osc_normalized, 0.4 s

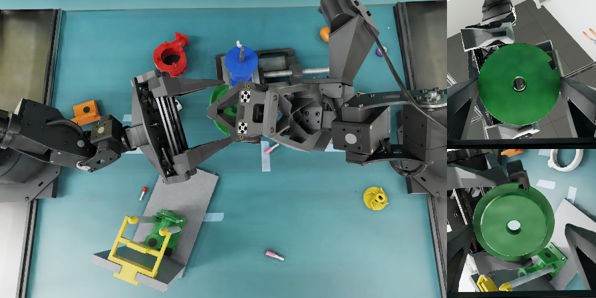R -8 -11 302, 29 72 -63, 17 -69 -71, 77. L -3 7 296, 19 -95 25, 91 27 33, 67. Camera -142 2 673, 23 2 -97, -1 -100 -2

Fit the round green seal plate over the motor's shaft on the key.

[0.017, 0.043, -0.039, 0.000, 0.000, 0.000, -1.00, 0.000, 0.000, 0.000, 0.003, 0.000, 0.003, -0.45]
